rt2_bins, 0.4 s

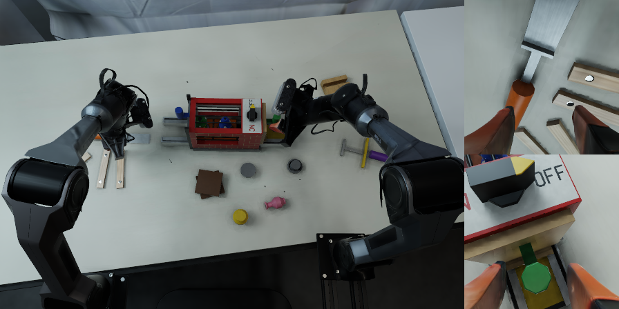R 347 -184 108, 31 48 -82, 85 -52 1, 43. L 373 252 54, 2 38 -93, -98 -19 -10, 44. Camera 6 -2 869, 32 -7 -94, -14 -99 2

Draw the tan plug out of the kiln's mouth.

0 128 129 128 129 128 127 144 117 126 132 109 116 180 143
